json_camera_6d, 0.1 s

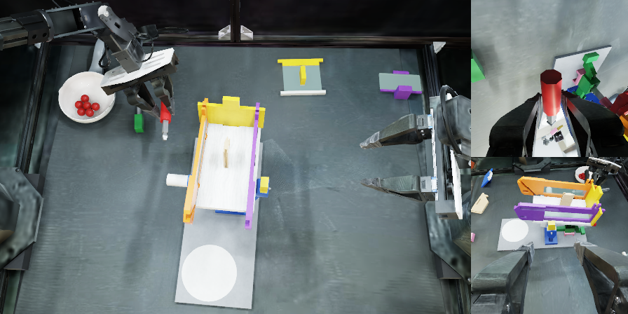R 179 9 594, -87 8 49, 11 -93 34, 45. L -138 -89 867, 42 63 65, 90 -24 -35, 19. Camera 868, -1 -35 -94
{"right": {"position": [0.179, 0.009, 0.594], "rotation": [-0.483, -0.351, -0.802, 0.106, -0.933, 0.344], "gripper": 0.045}, "left": {"position": [-0.138, -0.089, 0.867], "rotation": [0.067, -0.740, 0.670, 0.905, -0.238, -0.353], "gripper": 0.019}}

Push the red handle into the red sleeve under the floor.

{"right": {"position": [0.179, 0.009, 0.594], "rotation": [-0.483, -0.352, -0.801, 0.106, -0.932, 0.346], "gripper": 0.045}, "left": {"position": [-0.071, -0.134, 0.867], "rotation": [0.158, -0.737, 0.657, 0.817, -0.276, -0.506], "gripper": 0.000}}
